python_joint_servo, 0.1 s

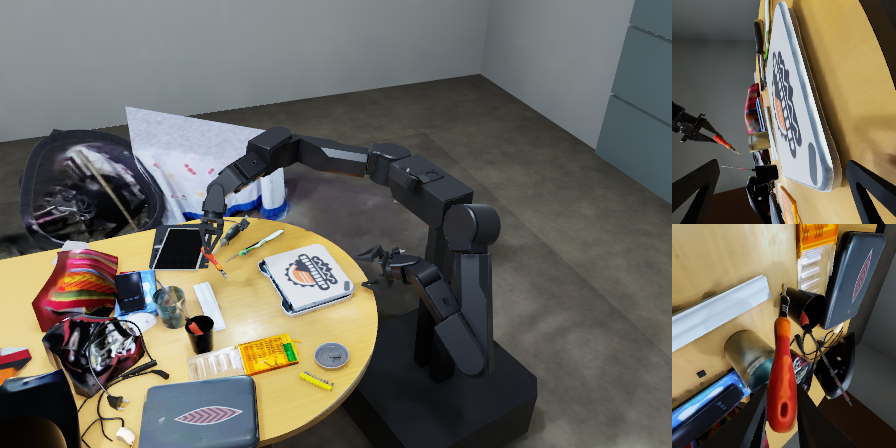R joints -100 35 93 -67 34 41 -41, 750 -186 206, 44 49 -76, 25 74 62, 21. L joints 19 -30 -62 148 -39 -46 -43, 335 -17 75, 61 -74 -28, -18 21 -96, 98. Torso joints 140. Base. Camera 1182 1220 1272, -43 -70 -56, -85 52 0
right.servo_j([-1.739, 0.618, 1.631, -1.178, 0.602, 0.720, -0.724])
right.gripper.move(0.021)
left.servo_j([0.335, -0.524, -1.077, 2.577, -0.677, -0.806, -0.745])
left.gripper.move(0.098)
torso.move(0.140)
base.move(0.000, 0.000, 0.000)

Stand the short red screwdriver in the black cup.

right.servo_j([-1.748, 0.583, 1.647, -1.198, 0.674, 0.667, -0.676])
right.gripper.move(0.000)
left.gripper.move(0.100)
